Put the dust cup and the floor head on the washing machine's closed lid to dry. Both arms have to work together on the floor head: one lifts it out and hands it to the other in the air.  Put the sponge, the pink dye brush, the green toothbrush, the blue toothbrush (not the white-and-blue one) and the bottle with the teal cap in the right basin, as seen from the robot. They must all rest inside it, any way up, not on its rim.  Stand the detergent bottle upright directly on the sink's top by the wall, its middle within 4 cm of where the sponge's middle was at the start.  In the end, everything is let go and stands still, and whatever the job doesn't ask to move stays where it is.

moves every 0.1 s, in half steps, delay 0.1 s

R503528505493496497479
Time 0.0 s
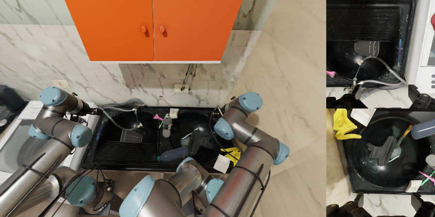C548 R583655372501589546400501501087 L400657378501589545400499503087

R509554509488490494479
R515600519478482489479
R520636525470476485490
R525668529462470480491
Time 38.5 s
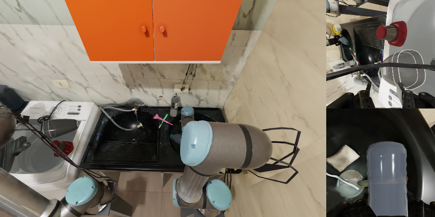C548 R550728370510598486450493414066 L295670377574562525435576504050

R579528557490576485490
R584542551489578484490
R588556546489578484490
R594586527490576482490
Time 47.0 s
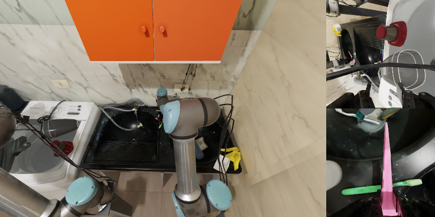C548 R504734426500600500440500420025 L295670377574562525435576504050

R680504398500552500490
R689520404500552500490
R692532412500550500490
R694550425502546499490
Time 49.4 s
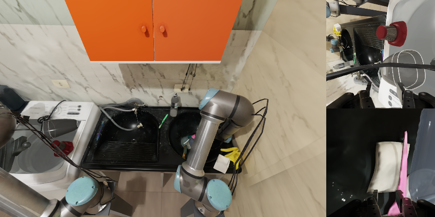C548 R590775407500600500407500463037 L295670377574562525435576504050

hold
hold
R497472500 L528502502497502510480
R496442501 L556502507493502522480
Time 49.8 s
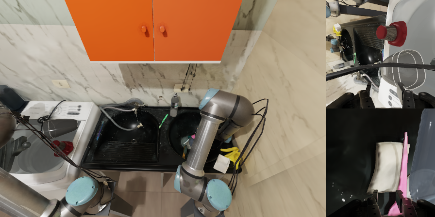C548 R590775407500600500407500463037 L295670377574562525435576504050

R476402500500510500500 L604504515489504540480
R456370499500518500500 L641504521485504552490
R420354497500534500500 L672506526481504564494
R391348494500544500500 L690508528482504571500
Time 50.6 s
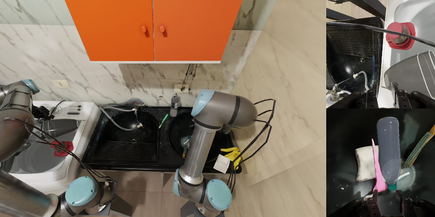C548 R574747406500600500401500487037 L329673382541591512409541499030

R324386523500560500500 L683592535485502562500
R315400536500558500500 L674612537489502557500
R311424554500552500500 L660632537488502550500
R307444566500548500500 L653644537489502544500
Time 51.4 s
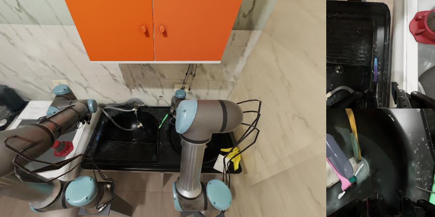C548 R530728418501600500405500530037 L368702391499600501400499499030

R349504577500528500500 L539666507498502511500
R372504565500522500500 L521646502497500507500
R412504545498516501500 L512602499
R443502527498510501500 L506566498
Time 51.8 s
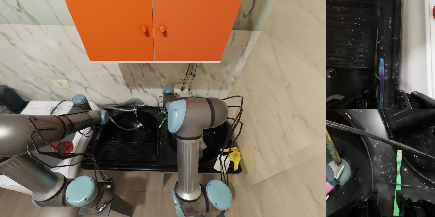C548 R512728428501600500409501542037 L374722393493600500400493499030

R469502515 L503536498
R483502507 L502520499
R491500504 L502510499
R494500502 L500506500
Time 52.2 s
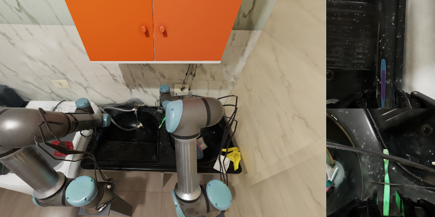C548 R507729430500600500410500545037 L374728393492600500400492499030

hold
hold
hold
hold
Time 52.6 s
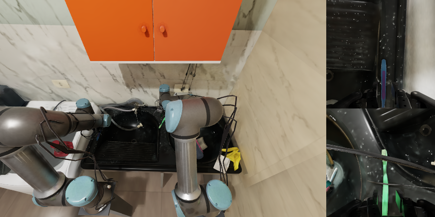C548 R506729431500600499411500545037 L374729393492600499400492499030

hold
hold
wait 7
R503528500503502500500 L497522510502502499500
R503556500 L495542521
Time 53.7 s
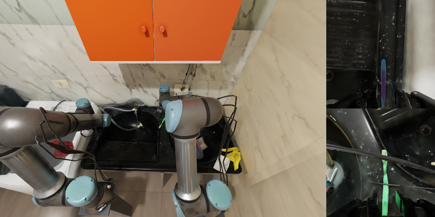C548 R506729430500600499411500545037 L374728393492600499400492499030

R503570500 L495558521
R503578498 L497566517
R502566499 L498558511
R500554497 L499548506
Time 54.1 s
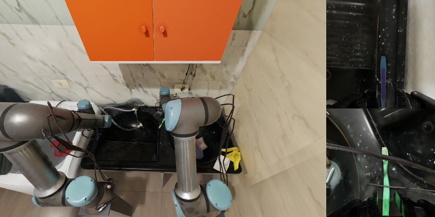C548 R506735431500600501411500545037 L374734395493600500400493500030

R500538497500502500463 L500540500
R500526497500502500463 L500534497
R499516498500502500463 L500526497500502500470
R499510498 L500518497500502500470
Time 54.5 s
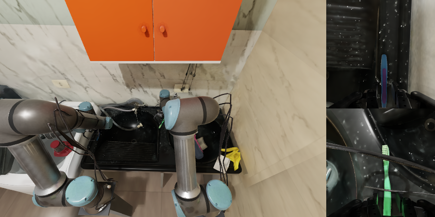C548 R506740430500600501411499546031 L373739396493600501400493500030

R499506498499500498474 L500512497500502500470
R499506498499500498486 L500508497
R500506497499500498486 L500506497500500500484
R500504497499500498486 L501506494499500498492
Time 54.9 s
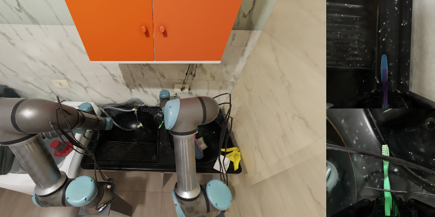C548 R506741431500600501411499546013 L373740396493600501400493500009

R500504497 L501506494499500498492
R500504497 L501506494497500500492
R500504497 L501506494
R500504497 L501506494
R500504497 L501506494
R500504497 L501506494
R500482478 L507476493
R500462458 L514448492
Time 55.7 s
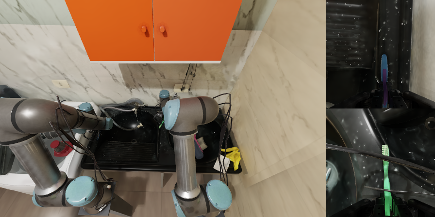C548 R506741431500600501411500546013 L373740396493600501400493500009

R516442425498494501490 L542418487
R533426404500488500490 L568396489500500500495
R572442386500476500490 L612398483
R608464376500468500490 L648408475
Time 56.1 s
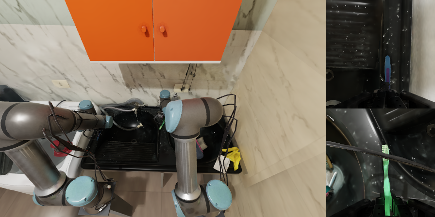C548 R508735423501600501410500544013 L378732395493600500400493500001

R638486372501460502490 L679426473501498494500
R655502369501454502490 L697440472500498493500
R667518376500452500490 L710454475501496487500
R673530384500452500490 L718464480500496483500
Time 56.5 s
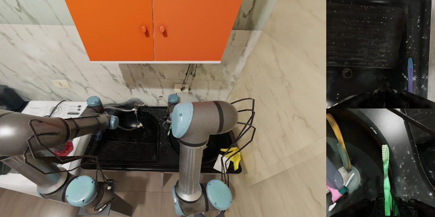C548 R524733408500600501405500530013 L398722393494600501400494500000

R680546401500454500490 L721474485501494480500
R684560418500458500490 L723482491501494477500
R685576444500462500490 L724486492502492474500
R685590464500468500490 L725488497501492473500
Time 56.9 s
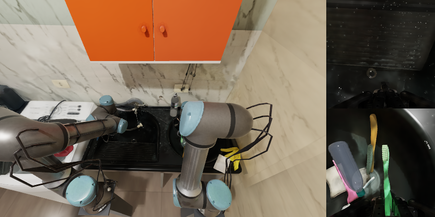C548 R545738396500600501401500511013 L424719391502600501400502498000

R682604488500472500490 L726490498501492473500
R679614504498476501490 L726492498501492473500
R672618516498480501490 L719492498501494473500
R667620522498482501490 L709492498501494473500
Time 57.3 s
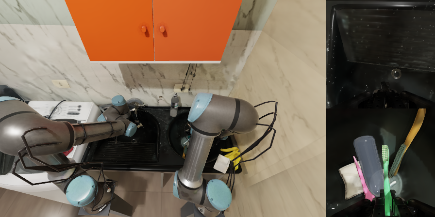C548 R568749394500600501400500499013 L451718391513599502401513494000

R645612523500486500490 L680492499501494477500
R623606522500488500490 L653494498501496480500
R589596516500492500490 L604496498501496487500
R560590512 L567498497500498493500
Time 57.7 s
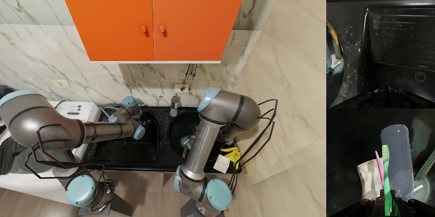C548 R587764397500600500400500492013 L475717391524597503403524492000

R536566506500496500520 L536498499
R519546503500498500520 L519500499
R510526503500498500520 L510500500
R504514502500500500520 L504500499
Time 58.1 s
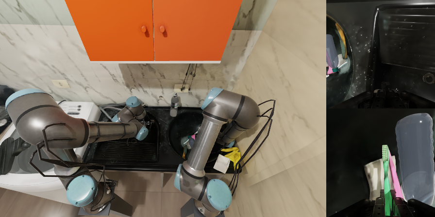C548 R591772397500600500400500491015 L479717391525597503404525491000

R503506500500500500516
hold
hold
hold
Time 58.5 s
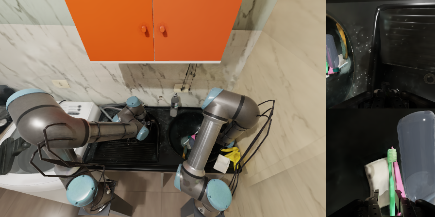C548 R592773397500600500400500490033 L479717391525597503404526491000

hold
hold
hold
R498470501 L468500500500500503530
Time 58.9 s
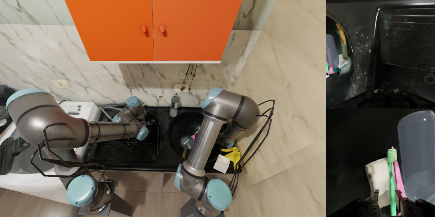C548 R592773397500600500400500490033 L479717391525597503404526491000

R498438501 L438500499499502506530
R499388496 L388502500500502510530
R500348490 L348502499499504513530
R504322468503500500500 L315502500500506517516
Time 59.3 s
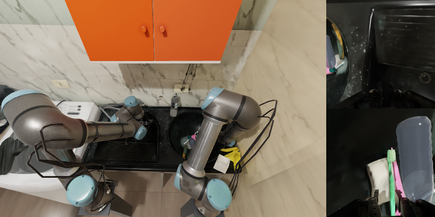C548 R592767397500600500400500490033 L473717391523597503403524492021

R511306449 L292502499498506518500
R514306419506500501500 L279502498499506520500
R518310397507500503500 L274504497499506520500
R522316377508500501500 L271504497499506520500
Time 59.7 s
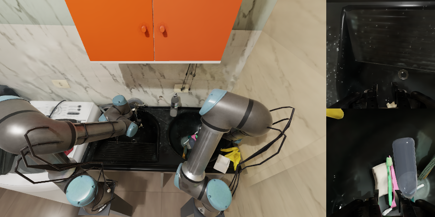C548 R593741391500600502400500490033 L446717391515599502401515495030

R525320368508500501500 L270504495499506520500
R524324364508500501500 L270504495498506521500
R525326361508500501500 L268504496498506521500
R523334365508500501500 L268512496498506521500
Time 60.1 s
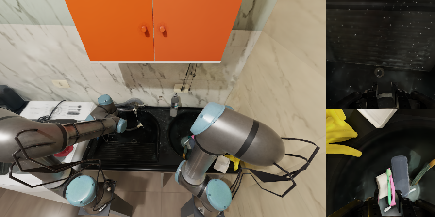C548 R597722377499600505400500490033 L422718391508600501400508497030

R522340367507500500500 L269518498499506520500
R517364385506500501500 L281536502500506517500
R513386403 L293552504499504513500
R507422434 L328560508500504510500
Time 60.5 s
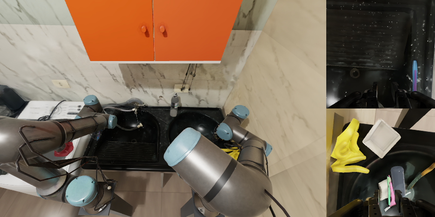C548 R600702362499600508400500490033 L394720391500600501400500499030

R503450459 L359564508499502506500
R501472477 L404550506
R500486490 L440534505
R499494496 L468520503
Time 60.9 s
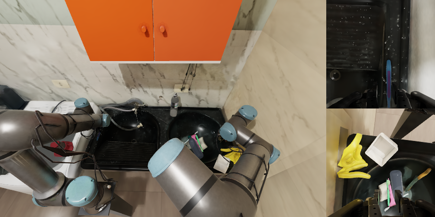C548 R600695355499600508400499490033 L376727392497600500400497500030

L484510501
L491504501
L496502501
hold
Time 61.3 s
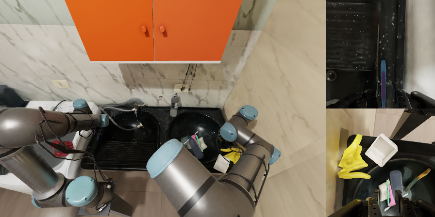C548 R600694355499600509400499490033 L374729392497600500400497501030

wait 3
L501522502
L501546502
L500560500
L500566497
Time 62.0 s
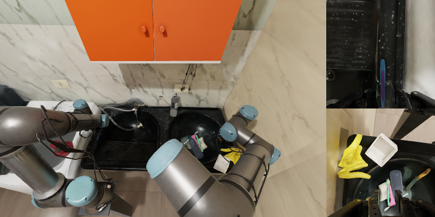C548 R600694355499600509400499490033 L373731393497600500400497500030

L500558497
L500548497
L500538497
L500532497
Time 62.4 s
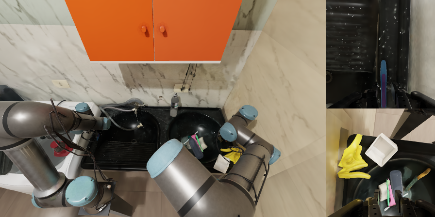C548 R600694355499600509400499490033 L373738393497600500400497500030

L500522497
L500516497
L500508497
L500504497
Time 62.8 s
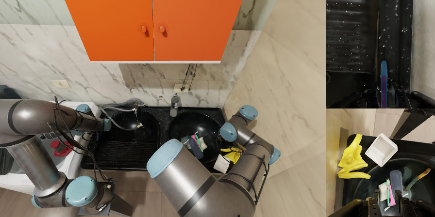C548 R600695355499600509400499490033 L373741393497600500400497500030

L500502497500500500470
L500502497500500500470
L500502497500500500470
hold
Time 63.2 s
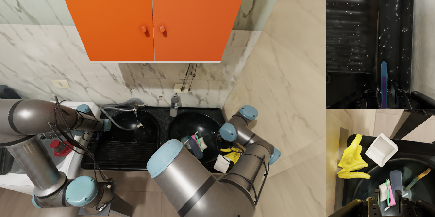C548 R600695355499600509400499490033 L373741392497600501400497500023

L502502499500500500484
L502502499500500500488
L502502499500500500488
L502500499500500500488
